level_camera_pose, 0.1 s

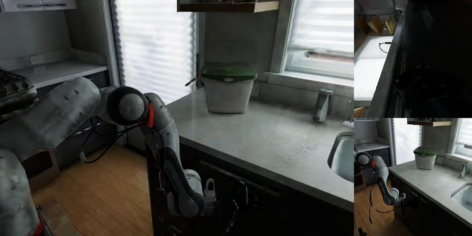R 298 680 665, 100 -3 0, 3 100 3, 3. Camera 544, -1 44 90, 100 2 0
R574670416600497500503600503003

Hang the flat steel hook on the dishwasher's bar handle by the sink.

R574670416600497500503600503019
